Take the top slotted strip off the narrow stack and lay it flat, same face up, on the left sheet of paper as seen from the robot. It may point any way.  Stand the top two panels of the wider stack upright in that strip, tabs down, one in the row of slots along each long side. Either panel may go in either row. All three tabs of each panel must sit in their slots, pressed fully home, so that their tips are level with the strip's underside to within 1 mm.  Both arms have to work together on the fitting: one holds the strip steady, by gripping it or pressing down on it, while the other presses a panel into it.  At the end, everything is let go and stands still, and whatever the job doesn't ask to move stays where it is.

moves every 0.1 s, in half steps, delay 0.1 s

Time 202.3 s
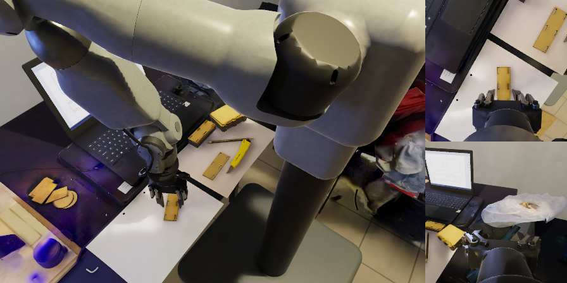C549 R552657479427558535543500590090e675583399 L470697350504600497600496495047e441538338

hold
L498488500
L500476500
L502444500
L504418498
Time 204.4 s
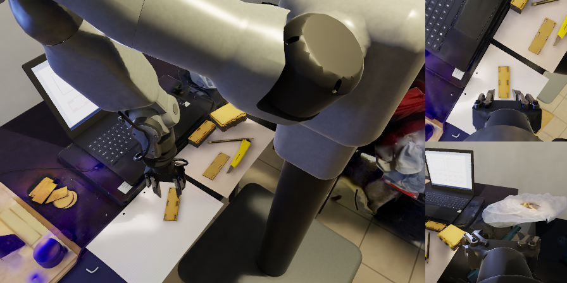C549 R550657478426558533541501591090e676582403 L470685351504600497600496495047e444527332

R457504482496484502500e503500570
R449504478494482500500e501498586
R441504472494478498500e496496602
R437504466496474498500e490492614
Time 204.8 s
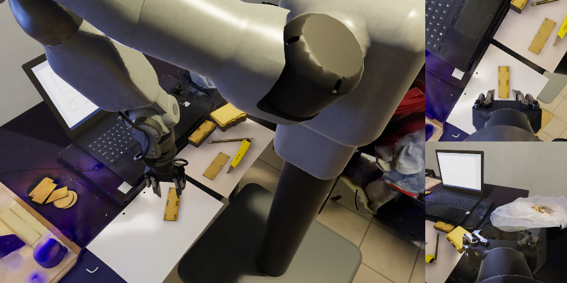C549 R541657474422559522531505595090e675582417 L470685351504600497600496495047e444527332

R435508462494472496500e481486625
R436510456494470494500e471482635
R436510450496468492500e459476641
R440514444496466488500e445468642
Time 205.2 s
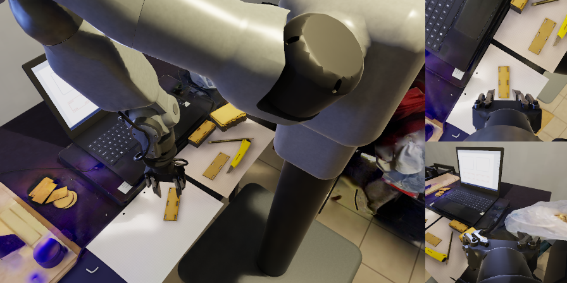C549 R529659465422562505513509599090e670578441 L470685351504600497600496495047e444527332

R446518442497464486500e431462643
R450520442499464484500e417454641
R460524442501466482500e403446632
R468524443503464480500e389440624
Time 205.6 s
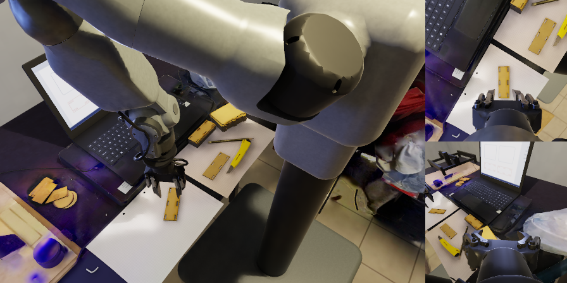C549 R520662454430570486491511599090e655570467 L470685351504600497600496495047e444527332

R478530445505464476500e378434611
R484532453507466474500e366430599
R492532456509468474500e357424585
R499530470513468474500e353418567
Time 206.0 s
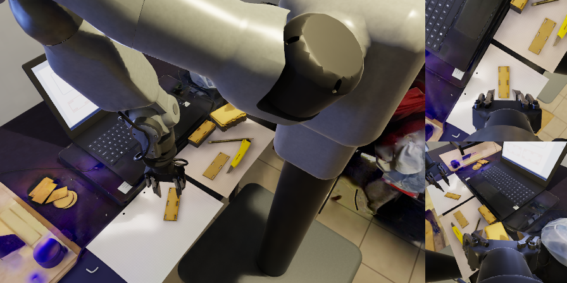C549 R518668445447581474472512595090e631557486 L470685351504600497600496495047e444527332

R503530478515470473500e350418548
R506530488519472473500e349420530
R510526494521472475500e353422514
R512524502521474475500e358424499
